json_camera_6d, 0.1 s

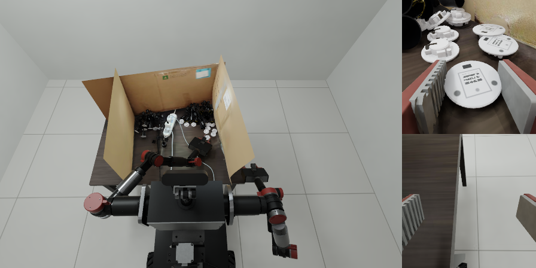R 316 206 1332, -6 -36 93, 100 0 6, 70. L 45 27 1493, 43 -53 73, 88 42 -22, 37. Camera 1324, 2 -49 -87
{"right": {"position": [0.316, 0.206, 1.332], "rotation": [0.022, -0.933, -0.360, 0.998, -0.001, 0.063], "gripper": 0.070}, "left": {"position": [0.045, 0.027, 1.493], "rotation": [0.187, -0.737, -0.650, 0.882, 0.418, -0.220], "gripper": 0.037}}

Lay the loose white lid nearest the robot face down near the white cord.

{"right": {"position": [0.316, 0.206, 1.332], "rotation": [0.022, -0.933, -0.360, 0.998, -0.001, 0.063], "gripper": 0.070}, "left": {"position": [0.042, 0.028, 1.483], "rotation": [0.189, -0.738, -0.648, 0.881, 0.419, -0.220], "gripper": 0.033}}
